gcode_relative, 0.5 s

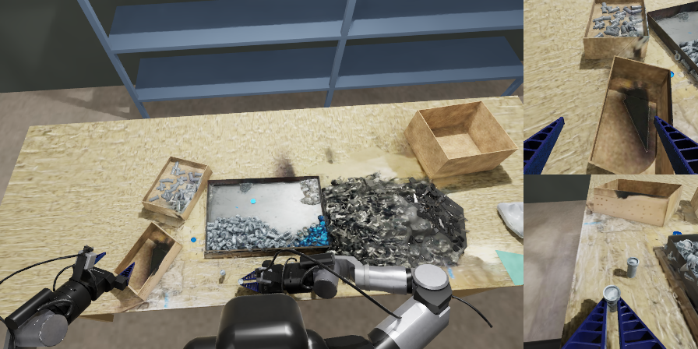R 254 36 43, 7 92 -38, 100 -8 0, 13. L 335 414 133, 74 -32 -59, -38 -93 2, 103. Camera 62 -37 1105, 48 -1 -88, -7 -100 -2

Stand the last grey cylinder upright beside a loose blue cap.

T1 G91 G1 X-0.3 Y-0.1 Z-5.2 A0.0 B0.0 C0.0 S8.6
T2 G91 G1 X0.0 Y0.0 Z0.0 A0.0 B0.0 C0.0 S103.4
